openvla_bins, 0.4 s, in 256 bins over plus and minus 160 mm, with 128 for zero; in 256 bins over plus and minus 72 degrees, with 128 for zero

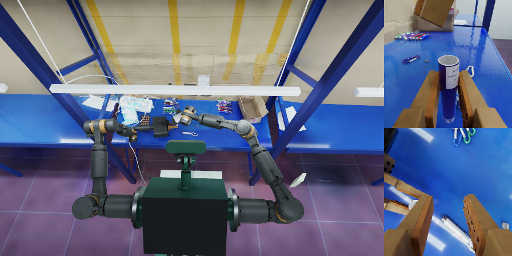R -76 -57 1328, -24 15 96, 83 -47 28, 21. L -108 -17 1359, 98 -8 20, 18 83 -53, 12. Camera 1219, -2 -53 -85

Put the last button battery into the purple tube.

221 126 215 128 128 128 74 128 128 128 128 128 128 0
